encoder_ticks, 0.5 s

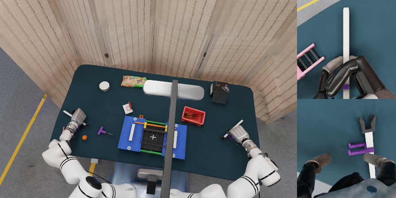R joints 35 -74 -23 -43 -92 57 15, 394 -518 50, 6 -26 -96, 86 50 -8, 57, tips 13 87 131, 5 137 152, -8 77 94, -25 82 78, -43 75 77. L joints -35 -89 29 -37 63 55 30, 430 550 18, 4 40 -92, 89 -43 -15, 12, tips 16 97 111, 44 110 138, 34 76 79, 51 74 70, 61 80 51. Camera 14 26 1205, 46 3 -89, 10 -99 2
2443,1211,1786,1557,1000,2702,2215,57,13,87,131,5,137,152,-8,77,94,-25,82,78,-43,75,77,1647,1035,2376,1628,2768,2679,2388,12,16,97,111,44,110,138,34,76,79,51,74,70,61,80,51

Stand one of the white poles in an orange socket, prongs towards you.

2450,1247,1783,1514,1000,2705,2206,63,13,88,130,5,137,152,-8,77,94,-25,82,78,-43,75,77,1615,1116,2371,1506,2755,2703,2426,0,16,97,111,44,110,138,34,76,79,51,74,70,61,80,51
